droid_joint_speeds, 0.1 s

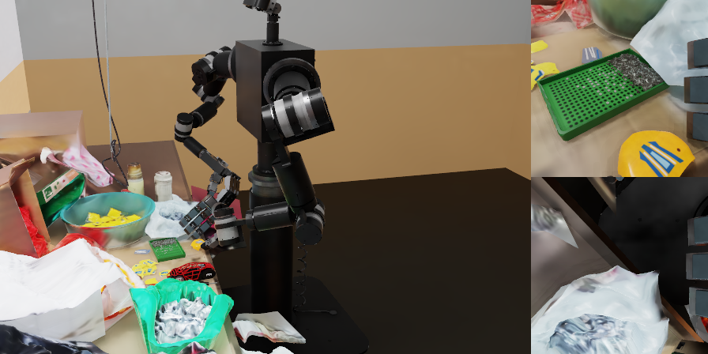R joints 67 -32 -99 -111 -68 -73 49, 123 -314 51, 58 -1 -82, -2 -100 0, 74, tips -111 -55 137, -131 -139 139, -105 -158 137, -81 -176 130. L joints -67 -90 -82 93 -64 -63 -31, 242 -12 27, 73 13 -67, 31 -94 15, 73, tips -111 56 137, -129 138 137, -104 157 136, -80 177 128. Torso joints 28. Base. Head 0 68. Camera 578 1753 911, -29 -89 -34, -95 31 0

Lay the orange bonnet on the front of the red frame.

[0.00, 0.00, 0.00, 0.00, 0.00, 0.00, 0.00, 0.36, 0.000, 0.000, 0.000, 0.000, 0.000, 0.000, 0.000, 0.000, 0.000, 0.000, 0.000, 0.000, 0.01, 0.00, -0.01, 0.00, -0.01, 0.00, 0.00, 0.38, 0.000, 0.000, 0.000, 0.000, 0.000, 0.000, 0.000, 0.000, 0.000, 0.000, 0.000, 0.000, 0.000, 0.000, 0.000, 0.00, 0.00, 0.00]
